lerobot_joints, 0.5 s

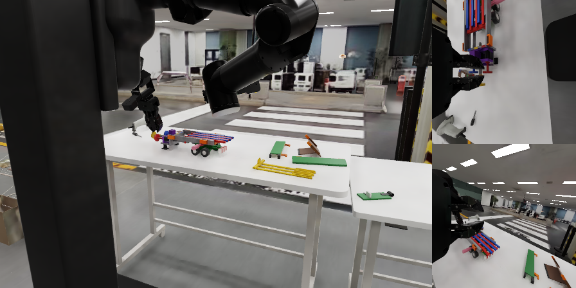R joints 48 -69 19 -143 -109 -37 10, 337 -190 273, 90 40 -17, -6 -28 -96, 26. L joints -53 47 -73 -98 -64 -36 -59, 455 168 93, 34 -3 -94, 9 100 0, 19. Camera -728 -628 412, 89 37 -27, 39 -92 0
{"right_j1.pos": 48.0, "right_j2.pos": -69.1, "right_j3.pos": 19.1, "right_j4.pos": -142.7, "right_j5.pos": -108.6, "right_j6.pos": -37.4, "right_j7.pos": 9.6, "right_grip.pos": 26, "left_j1.pos": -52.6, "left_j2.pos": 47.2, "left_j3.pos": -73.4, "left_j4.pos": -98.4, "left_j5.pos": -64.3, "left_j6.pos": -35.8, "left_j7.pos": -59.5, "left_grip.pos": 19}

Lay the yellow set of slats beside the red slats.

{"right_j1.pos": 43.0, "right_j2.pos": -69.2, "right_j3.pos": 23.8, "right_j4.pos": -128.9, "right_j5.pos": -80.4, "right_j6.pos": -36.6, "right_j7.pos": -15.6, "right_grip.pos": 31, "left_j1.pos": -52.6, "left_j2.pos": 47.2, "left_j3.pos": -73.4, "left_j4.pos": -98.4, "left_j5.pos": -64.3, "left_j6.pos": -35.8, "left_j7.pos": -59.5, "left_grip.pos": 19}
